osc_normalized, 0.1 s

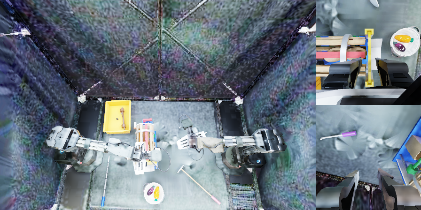R 54 -154 240, 33 11 -94, -35 94 -1, 30. L -61 74 240, 1 -25 -97, -100 -7 0, 25. Camera -225 -6 1236, 45 2 -89, 2 -100 -1

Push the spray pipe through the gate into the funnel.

[0.000, 0.000, 0.000, 0.000, 0.000, 0.000, 0.07, -0.002, -0.001, 0.093, 0.000, 0.000, 0.000, 0.20]
